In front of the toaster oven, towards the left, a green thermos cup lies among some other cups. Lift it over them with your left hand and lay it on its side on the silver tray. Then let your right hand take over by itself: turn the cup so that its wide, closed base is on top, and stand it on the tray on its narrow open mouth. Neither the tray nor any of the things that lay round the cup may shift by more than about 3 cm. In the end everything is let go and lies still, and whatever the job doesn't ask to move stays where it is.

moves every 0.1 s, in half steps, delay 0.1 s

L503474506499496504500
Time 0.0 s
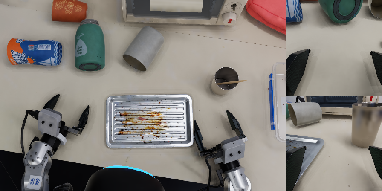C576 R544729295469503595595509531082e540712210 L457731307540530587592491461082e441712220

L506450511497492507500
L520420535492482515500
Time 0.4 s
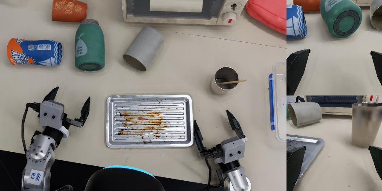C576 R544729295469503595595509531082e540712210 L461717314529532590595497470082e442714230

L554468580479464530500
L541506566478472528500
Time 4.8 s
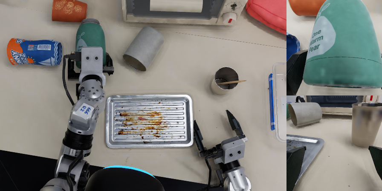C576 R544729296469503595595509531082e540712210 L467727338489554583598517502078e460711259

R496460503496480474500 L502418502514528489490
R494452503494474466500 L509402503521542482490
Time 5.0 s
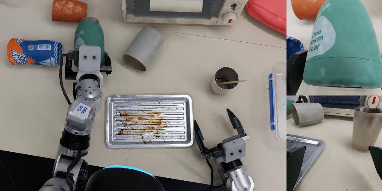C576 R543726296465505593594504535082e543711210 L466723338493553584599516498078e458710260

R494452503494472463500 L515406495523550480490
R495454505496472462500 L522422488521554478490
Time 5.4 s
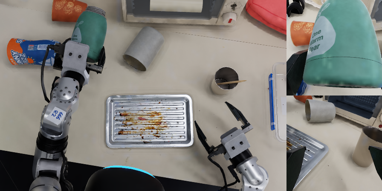C576 R542719296450518585584485552082e552706211 L468709337522543588595509471078e447709260

R499472508493472461500 L569458426514554486490
R501476508493474461500 L573466413512552490490
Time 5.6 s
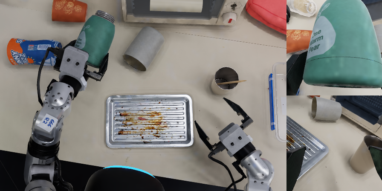C576 R541716297445526579576476561082e557703214 L473706332539538584590506456078e443709258

R499482506493472461500 L581478401509550494490
R497486507495472460500 L584486395506548497490
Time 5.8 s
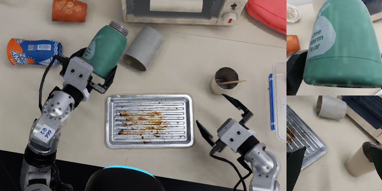C576 R541713297441536572564467569082e562699218 L482704322555534576580505440078e441710254

R499490508495472460500 L584502395500548500490
R502492510493474461500 L578518398496548503490
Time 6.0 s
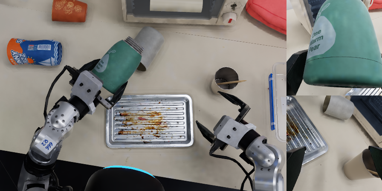C576 R540712298439542567555462574082e564697220 L488703315563533570573506432078e440711251

R502496510493474459500 L570540407489550508490
R504498510493474459500 L563552416488550512490
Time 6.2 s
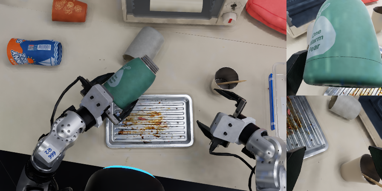C576 R539711298438553558539456581082e566693225 L496707304574537556559506419078e438711249

R504502512493474459500 L550570433483548517490
R504502512495474460500 L536584445479546520490
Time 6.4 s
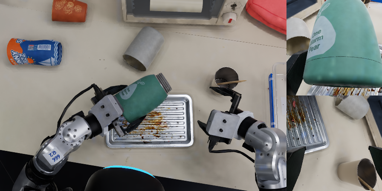C576 R539711299440562551525454585082e568690229 L502712296580543542544504411078e437710249

R506502509497480468500 L519574468481532517490
R507502507498488476500 L511554482486522512490
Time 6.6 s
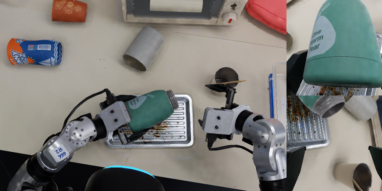C576 R538711300443568545513453587082e568688232 L504720293581551529533501406078e435708251

R510498509500496486500 L503528495493510507490
R512494508501500492500 L498510502
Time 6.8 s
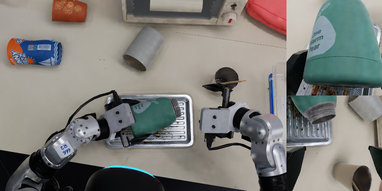C576 R538712300444571543509454588082e568688233 L505723292581553525530499405078e435708251

R513490508 L497498505
R512488510504504497500 L497496507
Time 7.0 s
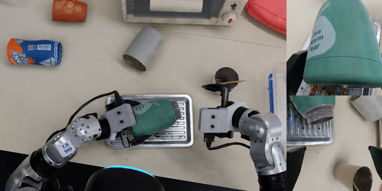C576 R538713299445572541507455589082e568687234 L505724291580555523529499404078e435708252

R512488510506504499500 L497496507
R512488510506504499500 L497496507
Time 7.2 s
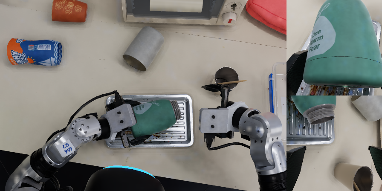C576 R538713299445573541507455589082e568687234 L505724291580555523528499404078e435708252

R512486510506504499500 L497496507
R512486510506504499500 L495496507
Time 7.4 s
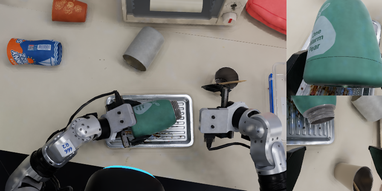C576 R538713299445572541507455589082e568687234 L505724291580555523528499404078e435708252

R512486510506504499500 L495496507
R512488510506506497500 L497496507
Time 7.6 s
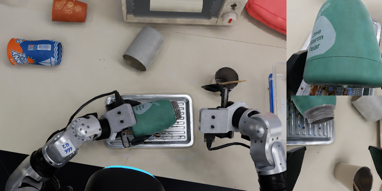C576 R538713299445572541506454589082e568687234 L505724291581555523528499404078e435708252

R512488510504506499500 L497496507
R512488510504506499500 L495496505
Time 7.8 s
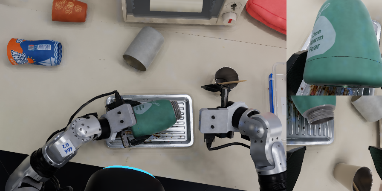C576 R538713299445572541506454589082e568687234 L505724291580555523528499404078e435708252

R514488510504504499500 L497496505
R514488510504504499500 L497496507
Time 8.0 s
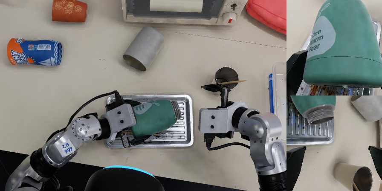C576 R538713299445572541507454589082e568687234 L505724291580555523528499404078e435708252

R512486510506504499500 L497496507
R510486511506504497500 L497496507
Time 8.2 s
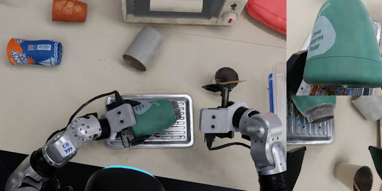C576 R538713299445573541507455589082e568687234 L505724291580555523528499404078e435708252

R510486511506504497500 L497494507
R510486511504506499500 L497494507
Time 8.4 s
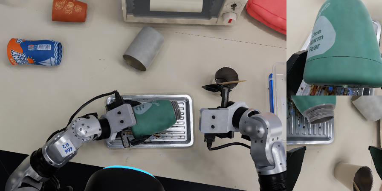C576 R538713299445573541506455589082e568687234 L505724291580555523528499404078e435708252

R512486510504506499500 L497496505
R510486511506504499500 L497496505
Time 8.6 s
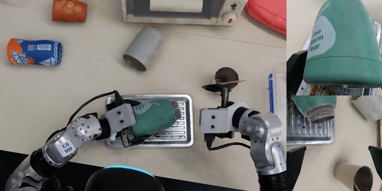C576 R538713299445573541507455589082e568687234 L505724291580555523528499404078e435708252

R510486511506504499500 L497496505
R510486511506504499500 L497496505
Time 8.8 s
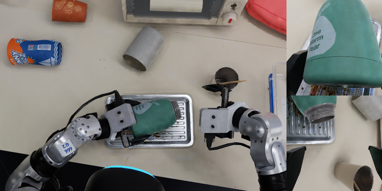C576 R538713299445573541507455589082e568687234 L505724291580555523528499404078e435708252

R510486511506504499500 L497496505
R510486511506504499500 L497496505
R510486511506504499500 L496498503
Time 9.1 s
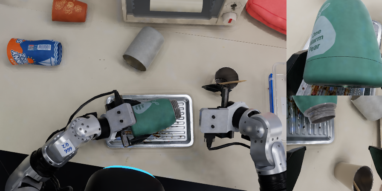C576 R538713299445573541507455589082e568687234 L504724292580554524529499404078e435708252

R510486511506504499500
R510486511506504499500
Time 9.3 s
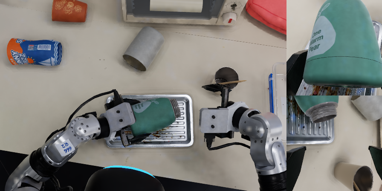C576 R538713299445573542507455589082e568687234 L504723292580554524529499404078e435708252

R510488509
R507492507
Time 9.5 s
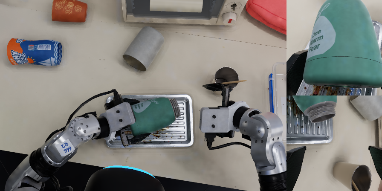C576 R539712300445572543508453588082e568687234 L504723292580554524529499404078e435708252

R505494503
R505496503
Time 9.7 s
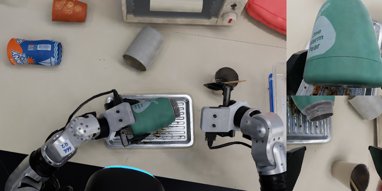C576 R539712300446572543508453588082e568687234 L504723292580554524529499404078e435708252

R503496504
R503496504 L502504500
R502496502 L502510500
L500516500
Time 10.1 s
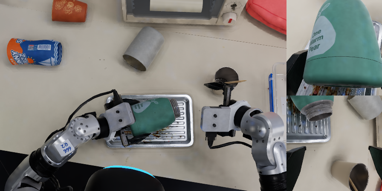C576 R539711301446572544508453588082e568687234 L504723292581554524529499404078e435708252

L500518500
L500514502
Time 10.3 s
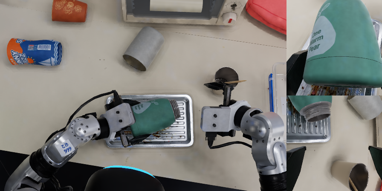C576 R539711301446572544508453588082e568687234 L504725292581554524529498404078e435708251

L500512500
L500510500
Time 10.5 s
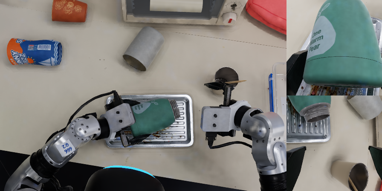C576 R539711301446572544508452588082e568687234 L504726292581554524529498404078e435708251

L500508500
L500506502500500500514
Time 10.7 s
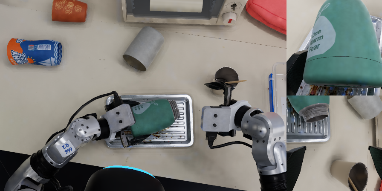C576 R539711301446572544508452588082e568687234 L504726292581554524529498404078e435708250

L500504500500500500505
L500504500
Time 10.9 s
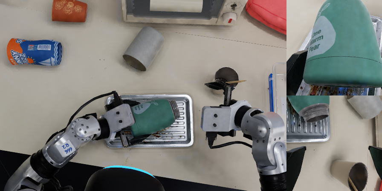C576 R539711301446572544508452588082e568687234 L504726292581553524529499404079e435708250

L498508500
L498508500
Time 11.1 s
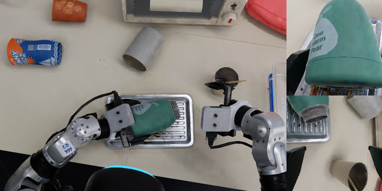C576 R539711301446572544508452588082e568687234 L505726292582553524529499404081e435708250

L498508500
L491496497
L487484496
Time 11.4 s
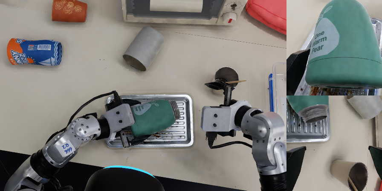C576 R539711301446572544508452588082e568687234 L504726292582553524529499404081e434708250

R479500493499496494500 L459454487500494500500
R457500485498492488500 L436430478502490498500
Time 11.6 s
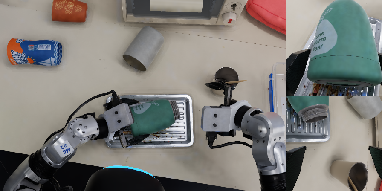C576 R539711301446572544508452587082e568687234 L503724292581553525530499405081e433707250

R418504471494484479500 L408440473503486493500
R394510463493480473500 L396460471505484491500
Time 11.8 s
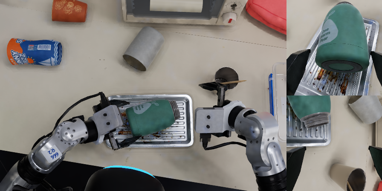C576 R534710299448574543503452588082e568686236 L496719290581552528533499406081e429706245

R379514455493478471500 L386478474507482491500
R380520449489478469500 L387476480512482490500
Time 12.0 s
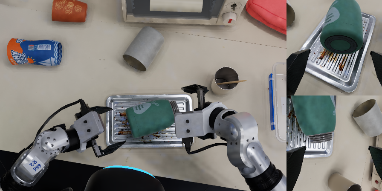C576 R521708296452579538490452587082e566686243 L483717285580550533540496408081e424702232

R408522459489484473500 L409482487513486494500
R439524465490492479500 L428488496512488496500e495468436
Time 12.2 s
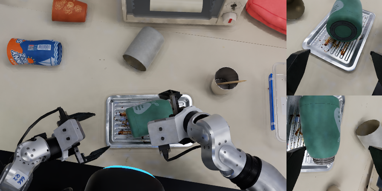C576 R513708294455582535481453586082e563685249 L477716283580548537543497410081e422699225

R474524480492498487500 L459494499508494499500e495480470
R490514489495500495500 L480500499
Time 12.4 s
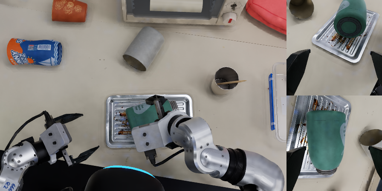C576 R508709291459585532477456587082e560684254 L471714283579545541546500411081e422697220

R500510498 L494500501
R498504498 L496504499
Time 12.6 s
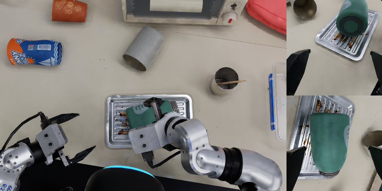C576 R508710290460586531477458588082e559684255 L470714284579544542546502411081e422696219

R498504498 L495506497
R498504498 L497506496
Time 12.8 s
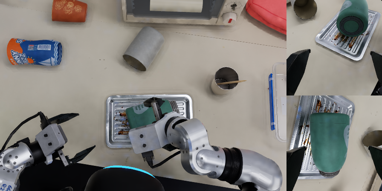C576 R508710290460586531477458588082e559684255 L470714284579544542546502411081e422696219

R498504500 L497504496
R498504500 L497506496
R498504500 L497506496
R498504500 L498506498
R498504500 L497506496
R498504500 L497506496
R498504498 L497506496
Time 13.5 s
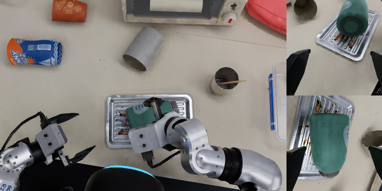C576 R508710290460586531477458588082e559684255 L470714284579544542546502411081e422696219

L497506496
L497506496
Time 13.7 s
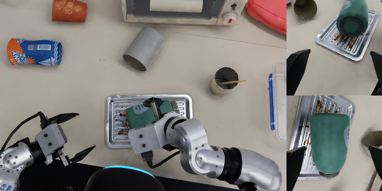C576 R508711290460586531476458588082e559684255 L470714284579544542546502411081e422696219

L497506496
L497506496
L497506496
L497506496
L497506496
L498504498
